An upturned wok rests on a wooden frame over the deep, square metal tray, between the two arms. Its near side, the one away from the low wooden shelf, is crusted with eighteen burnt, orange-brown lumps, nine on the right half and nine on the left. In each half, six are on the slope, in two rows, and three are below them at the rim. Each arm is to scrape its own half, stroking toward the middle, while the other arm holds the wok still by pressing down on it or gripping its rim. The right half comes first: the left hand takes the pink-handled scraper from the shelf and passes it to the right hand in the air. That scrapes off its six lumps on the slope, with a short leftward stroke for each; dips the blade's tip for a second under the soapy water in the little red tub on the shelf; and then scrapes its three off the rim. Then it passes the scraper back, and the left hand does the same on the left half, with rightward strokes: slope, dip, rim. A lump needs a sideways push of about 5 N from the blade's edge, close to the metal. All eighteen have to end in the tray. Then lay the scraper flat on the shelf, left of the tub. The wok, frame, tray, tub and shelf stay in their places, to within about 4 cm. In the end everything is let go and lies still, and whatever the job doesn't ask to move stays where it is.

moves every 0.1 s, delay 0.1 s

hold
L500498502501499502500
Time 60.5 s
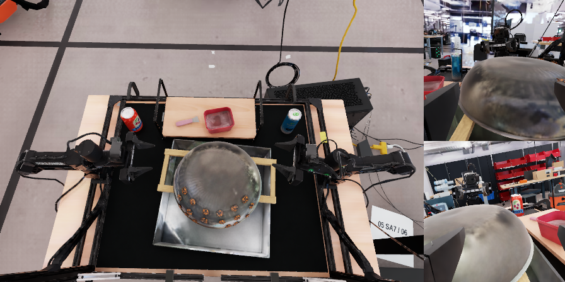C565 R555702331404489525523514596080 L451701328600491499498490401080

L501497504501498504500
L502495505501498506500
L502495507501497509500
L503493509502496511500
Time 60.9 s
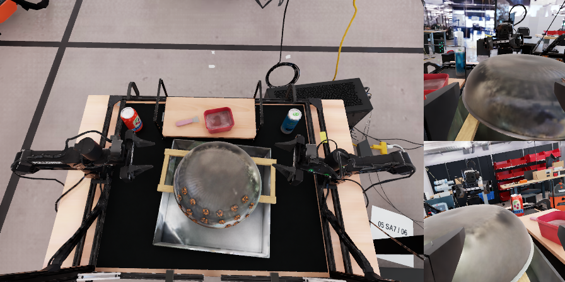C565 R555702331404489524523514596080 L451699329600497501501491400080

L505492510502496512500
L506492511502496514500
L507491513502495515500
L509491515502495516500
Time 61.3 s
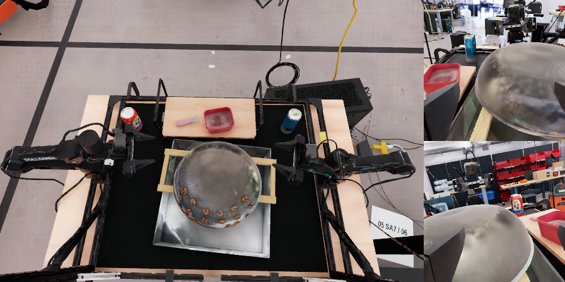C565 R555702331404489524523514596080 L454696333599515507508496400080

L512492518501494518500
L514493518500495519500
L515494520500495520500
L516497522500495520500
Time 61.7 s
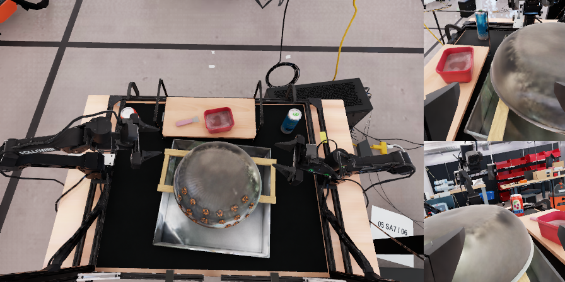C565 R555702331404489524523514596080 L460693340591539514515501401080

L517499523499495521500
L518502525498495521500
L518505527497496521500
L518508529497496521500
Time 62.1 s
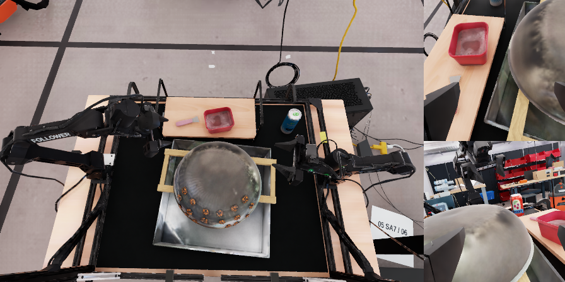C565 R555702331404489524523514596080 L470694350571567520522506403080

L517512530496496521500
L516514530495496520500
L513518530494496520500
L511520529494497519500
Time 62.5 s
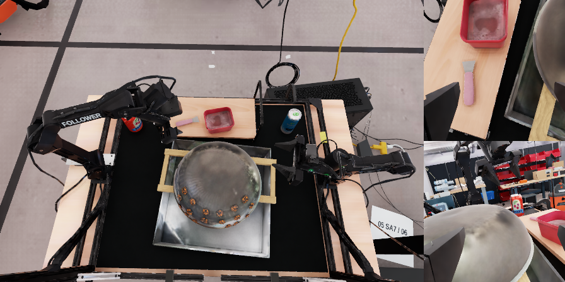C565 R555702331404489524523514596080 L477699361551584519525507403080

L509521529494497518500
L506522528493497516500
L504523526493497515500
L502524523493498514500
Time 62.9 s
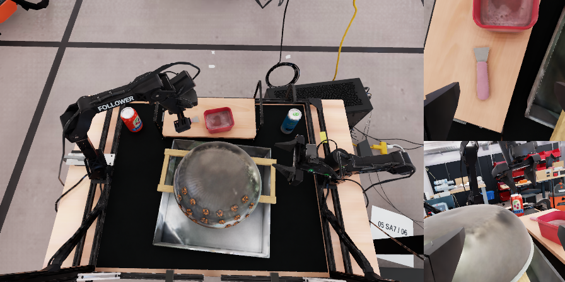C565 R555702331404489524523514596080 L481709372528595513527505404080

L500524521493498513500
L498522519493498512500
L498519516494498510500
L497517513495499508500
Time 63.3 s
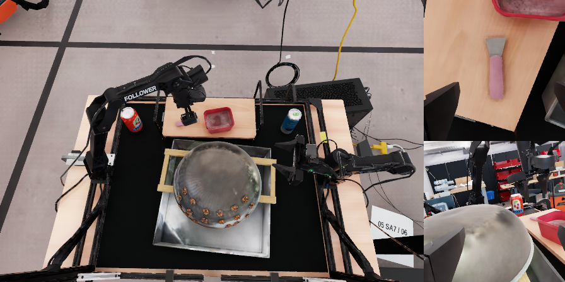C565 R555702331404489524523514596080 L481719382508600504530501405080

L497514510496499507500
L497511507497499505500
L498506504
L499503502
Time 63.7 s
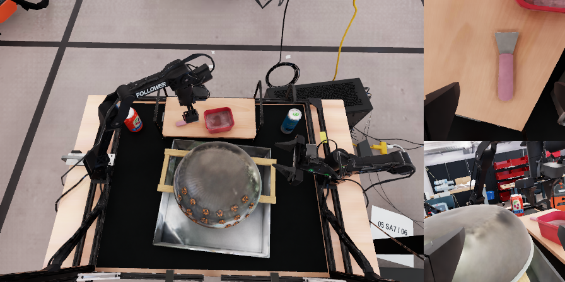C565 R555702331404489524523514596080 L481723385502600500531499405080

hold
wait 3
L501511500499500501500
L503537499498500502500
L501558497498500503500
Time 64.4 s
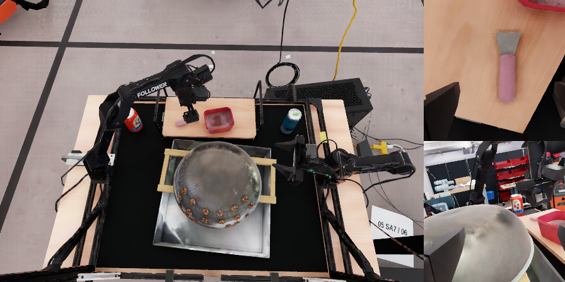C565 R555702331404489524523514596080 L481727385501600499531499405080

L499552495498500503500
L500524498
L500504500
hold
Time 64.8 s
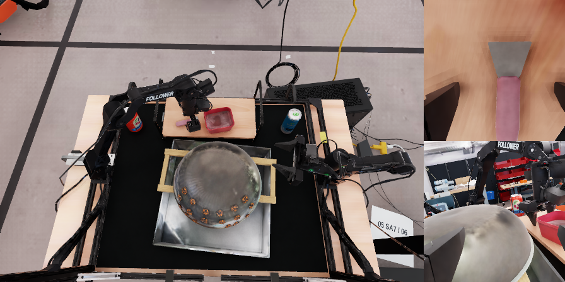C565 R555702331404489524523514596080 L481742384498600497531498405080

hold
hold
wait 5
R499496500498500500470 L499500500500500500460
R499492498495499501470 L500500500500500500460
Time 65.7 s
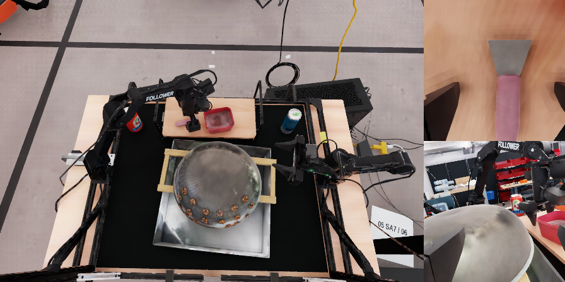C565 R555702331404489524523515596075 L481742384498600497531498405074

R497492497492499501482 L500500499500500500460
R494495496489499501500 L500501500500500500460
R492497496488499501500 L500501499500500500464
R493496495488499502500 L500500500500500500480
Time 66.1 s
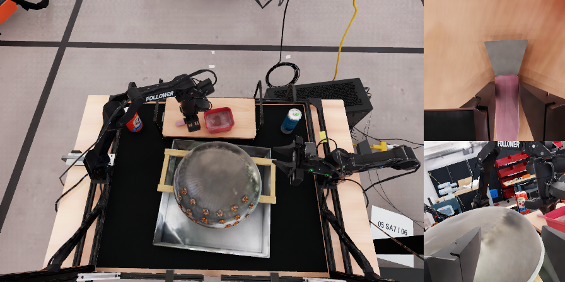C565 R553700330403490524521526594052 L481742384498600497531498405019

R493494495489499502500 L499501500500500500481
R493493495489499502500 L500500500500500500481
R493492496488499501500 L500500500500500500481
R493492495488499501500
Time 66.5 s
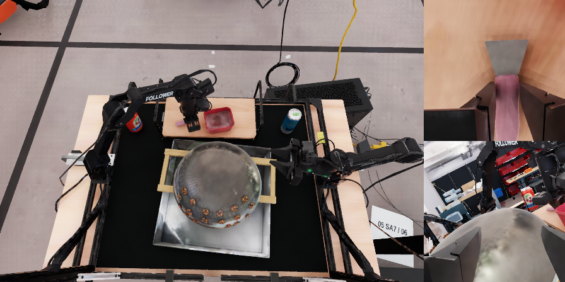C565 R550698328403491524518542589052 L481742384498600497531498405019

R493492495489499502500
R493493494489499502500
R493491495488499502500 L500498500
R493491494488498502500 L500495500
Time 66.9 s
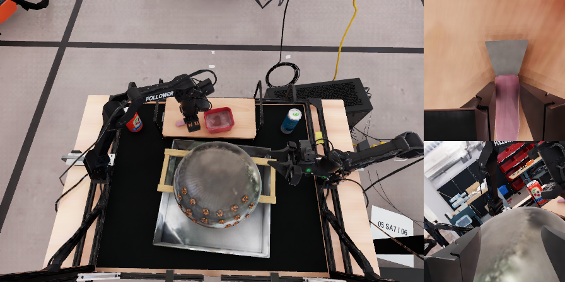C565 R547695326403493523515557580052 L481742384498600497531498405019

R493492495488499502500 L500492500
R493492495488499501500 L500490500
R493492495488499501500 L500489500
R493492495489499501500 L500488500
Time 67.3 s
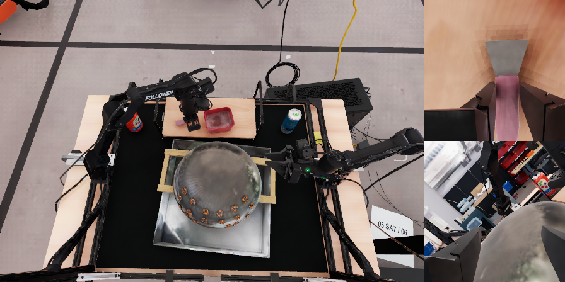C565 R545692325403494523513569571052 L481740383498600497531498405019

R490487492489499502500 L501480501501500498490
R486483490488499502500 L501473501502500497490
R484481488488498502500 L500470500502500497490
R484481488488499502500 L500470500502500497490
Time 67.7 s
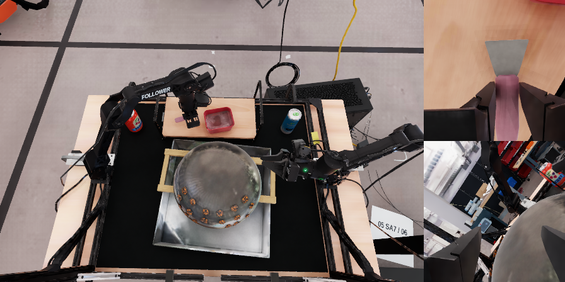C565 R540687322403496522510580560052 L481732383500600498531498405019

R484481487488499502500 L500470500502500497490
R484481487488499502500 L500470501502500497490
R490489493493499501500 L500481500
R496496498 L499493501
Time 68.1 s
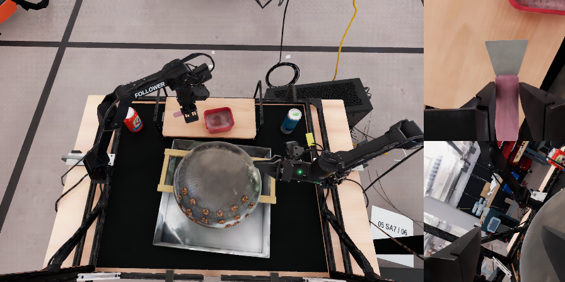C565 R533681317402497521508589546052 L481720383504600500531499405019

hold
hold
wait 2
L502496496499496499490
L504494491498493497490
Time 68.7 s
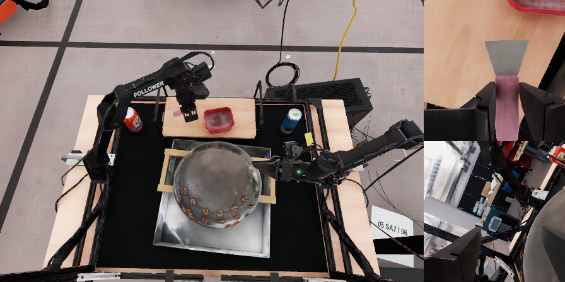C565 R532681317402498521508588546052 L481720383504600500531499405019

L506491486497488494490
L507489482497485491490
L508488482497483490490
L508488482497483489490
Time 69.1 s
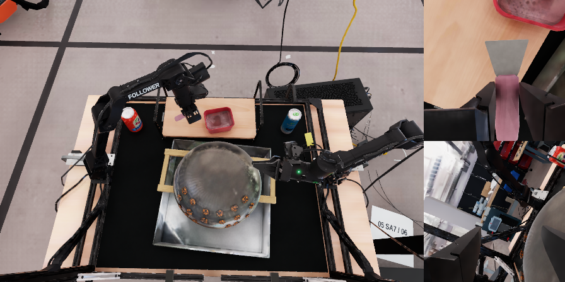C565 R532681317402498521508588546052 L483716378513599498547492412019

L508488482497483489490
L508488481496484489490
L508488481495484490490
L508487481494483490490
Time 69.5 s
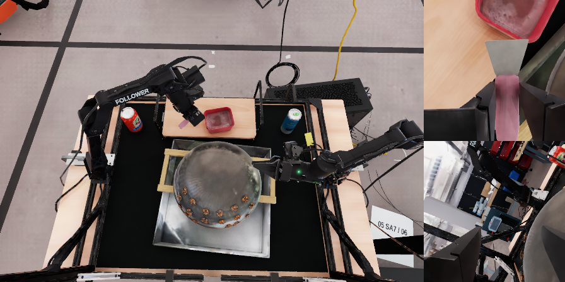C565 R532681317402498521508588546052 L486710371528596497564480426019

L509486480494483491490
L509486479493483492490
L510486479492483493490
L509486478491483494490
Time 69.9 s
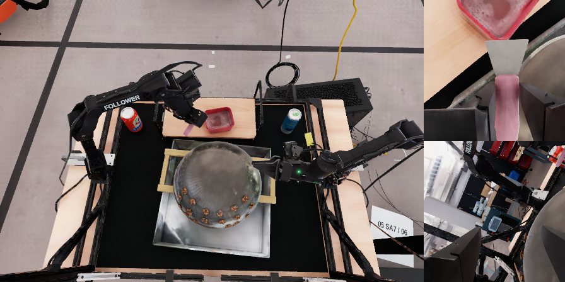C565 R532681317402498521508588546052 L489704363540592497578464448019

L510485479491483496490
L510485478490483496490
L510485478490483497490
L510485479490483497490
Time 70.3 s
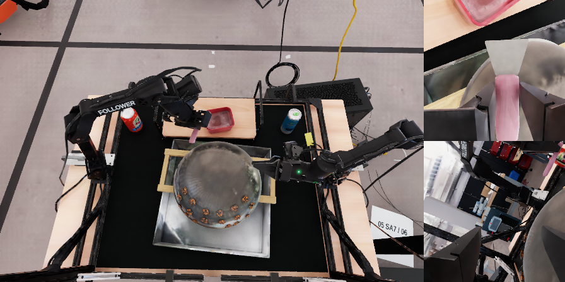C565 R532681317402498521508588546052 L493698355546589495585455473019

L510485479491483497490
L509486479491482497490
L509485479492482497490
L510484479492482496490
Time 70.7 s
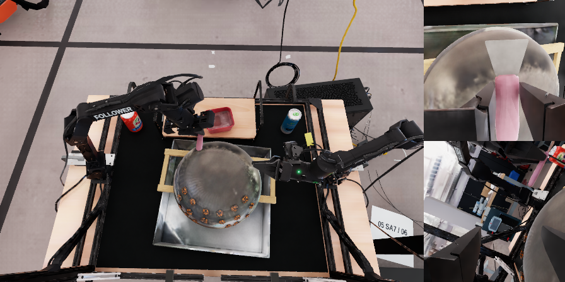C565 R532681317402498521508588546052 L496693346549587496587450500019

L510485480492482496490
L509486480493482495490
L509486480494482495490
L509486481494481495490
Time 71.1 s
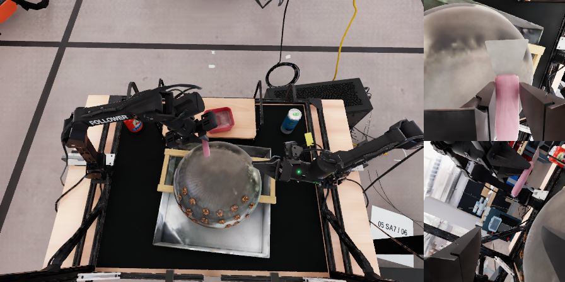C565 R532681317402498521508588546051 L498688339554584499582447523019

L507489485495485495490
L505492489496489496490
L503496495498495498490
L501498498
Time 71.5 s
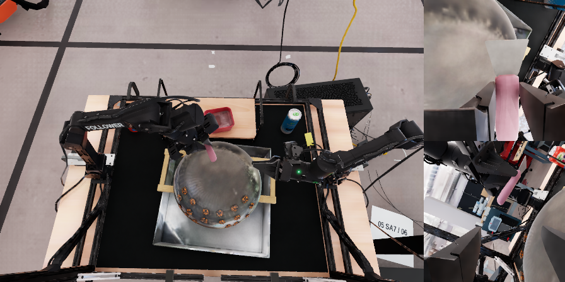C565 R532681317402498521508588546051 L500684333558581505572445542019

hold
hold
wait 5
R499500500500501499500
R495499501498502498500
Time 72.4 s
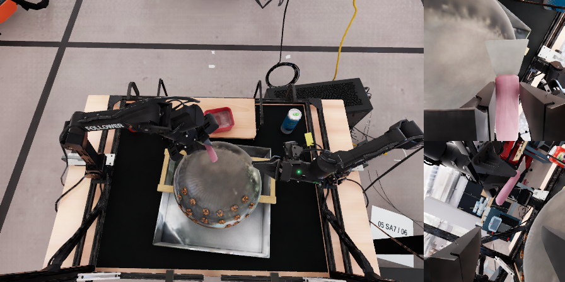C565 R532681317402498521508588546051 L500684333558581505572445542019

R489497501497504495500
R483497503495506493500
R479496503494508491500
R476497504494510490500
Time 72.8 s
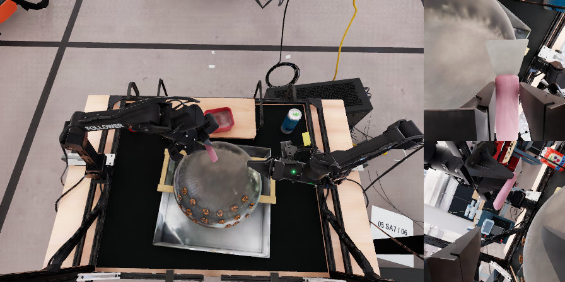C565 R527680318404506527517589541051 L500684333558581505572445542019

R473497504494512489500
R472499506494514489500
R473499506494515490500
R474500507495515491500
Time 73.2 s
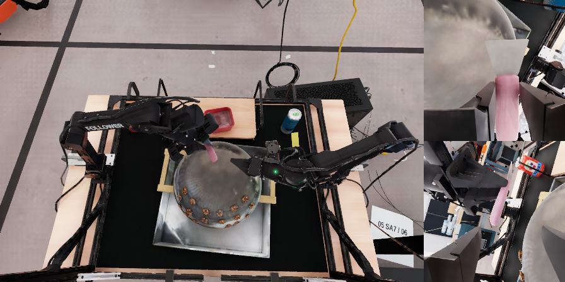C565 R515680321414525544539588527051 L500684333558581505573445542019

R475500506497515492500
R477502507498515492500
R479503507499515493500
R482502506499513495500
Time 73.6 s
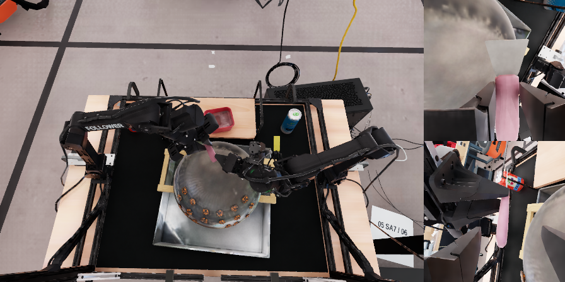C565 R507681323426534558551584515051 L500684333558581505573445542019

R485502505500511496500
R489502504501509497500
R492503503501507498500
R495501502501504499500
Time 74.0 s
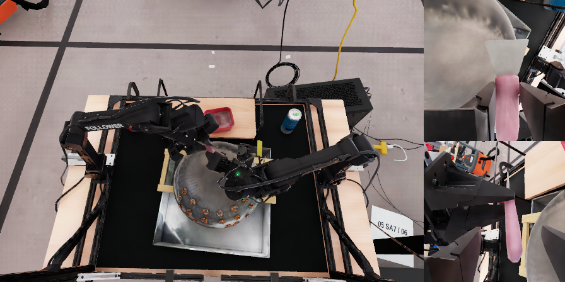C565 R502682326438538568558581508051 L500684333558581505573445542019

hold
hold
hold
hold
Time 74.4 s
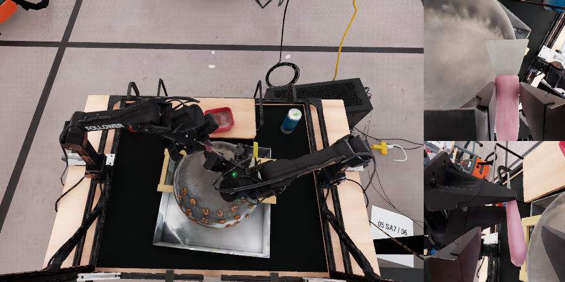C565 R501682326440538570558581507051 L500684333558581505572445542019

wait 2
R500500500500500500460
R500500500500500500460
R500500499500500500462
R500500501500501500482
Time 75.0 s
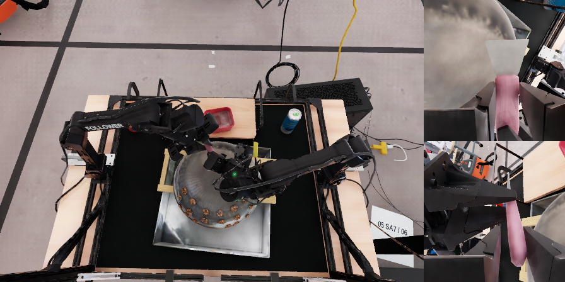C565 R501682326440538570559581507015 L500684333558581505572445542019

R500499500500500501490
R500500499500500500490
R500500500500500500490
hold
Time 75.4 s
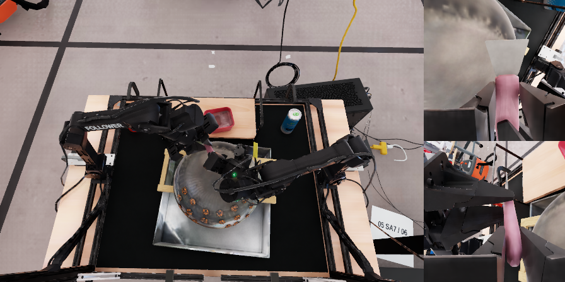C565 R501682326440538570559581507011 L500684333558581505573445542019

hold
hold
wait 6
L499499500500500500531
R500499499 L499498499500500500531
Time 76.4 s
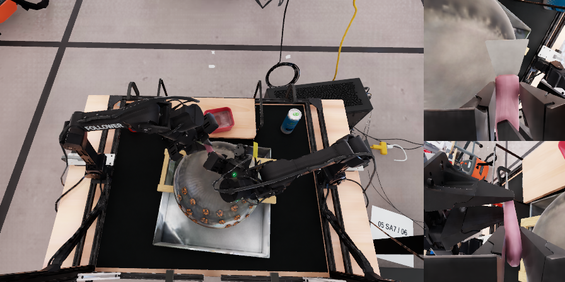C565 R501682326440538570559581507011 L500683333558581505573445542021

R500498499 L500498500500500500526
R501498500 L500496500500500500507
R501497496 L498495499
R501494493 L496493500
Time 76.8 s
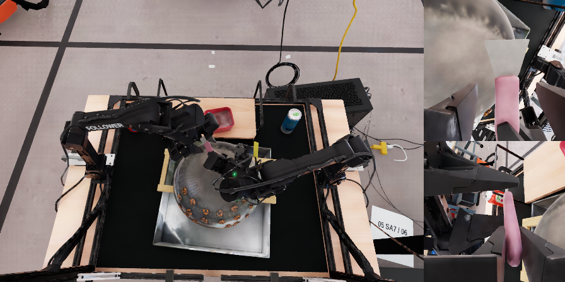C565 R501681326440538570558581507011 L500683333558581505573445542049

R502489485 L493488500
R503487481 L491485499
R504484479 L490484499
R503485481 L490484499
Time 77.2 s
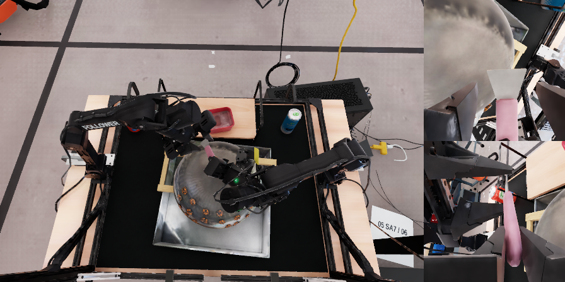C565 R502676320439537570558581507011 L498678333558581505573445541049

R502492489 L494489500
R501498497 L498496500
R499502500
hold
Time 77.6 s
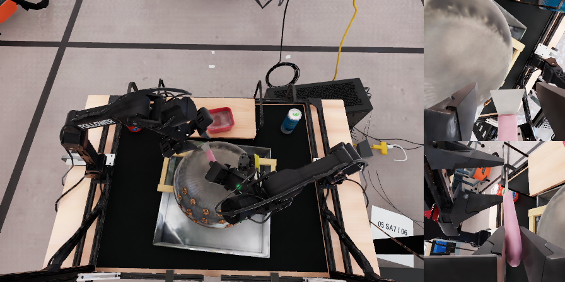C565 R502673316440537570558581507011 L496675333558581505573445541049

hold
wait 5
R502508487500495496490
R509527455502483487490
R523551419506469475490
